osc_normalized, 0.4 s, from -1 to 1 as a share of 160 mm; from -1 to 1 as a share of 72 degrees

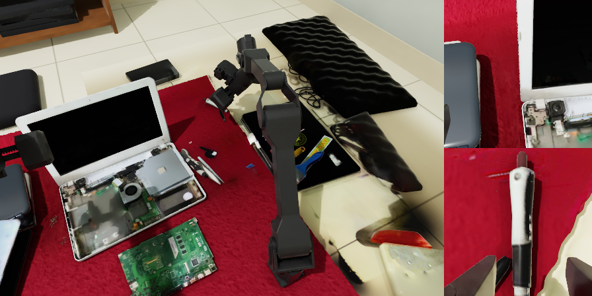R 559 -352 71, 52 22 -82, 44 -90 4, 34. L 354 219 284, 76 -2 -65, -4 -100 -1, 86. Camera -127 -5 707, 58 -28 -77, -44 -90 0

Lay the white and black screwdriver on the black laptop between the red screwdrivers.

[0.041, 0.018, -0.118, -0.010, 0.010, 0.014, 0.19, 0.000, 0.000, 0.000, 0.000, 0.000, 0.000, -1.00]
